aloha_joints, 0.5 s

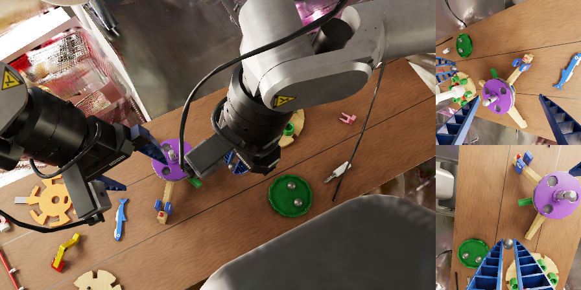R joints -93 -68 71 -120 76 -77 62, 300 -100 259, -5 20 -98, 98 20 -1, 15. L joints -105 57 -97 -82 -37 -70 65, 360 52 264, -30 -44 -85, 6 88 -47, 91. Camera 131 19 878, 32 -16 -93, -45 -89 0
[-1.827, 0.997, -1.695, -1.429, -0.649, -1.214, 1.129, 0.89, -1.626, -1.190, 1.244, -2.088, 1.322, -1.337, 1.079, 0.15]

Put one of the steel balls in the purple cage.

[-1.633, 1.238, -1.664, -1.441, -0.445, -1.165, 0.725, 0.90, -1.693, -0.902, 1.324, -1.720, 1.346, -1.324, 0.995, 0.00]
